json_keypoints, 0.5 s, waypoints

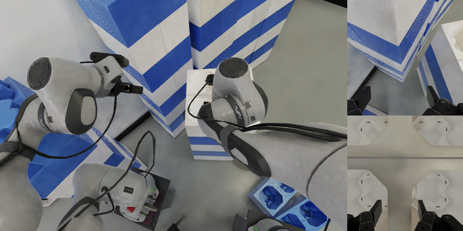R 412 20 779, 13 4 -99, 26 -97 0, 62. L 348 364 943, 49 -1 -87, 2 -100 2, 88. Camera 69 -1 1468, 36 28 -89, 32 -93 -16
{"right": {"points": [396.9, 15.0, 898.4, 401.5, 59.1, 779.6, 422.8, -19.7, 779.3]}, "left": {"points": [288.8, 365.8, 1046.8, 349.0, 310.2, 943.8, 347.0, 418.5, 941.2]}}

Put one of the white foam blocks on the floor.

{"right": {"points": [396.4, 13.5, 900.3, 401.4, 55.8, 781.6, 421.7, -19.1, 781.1]}}
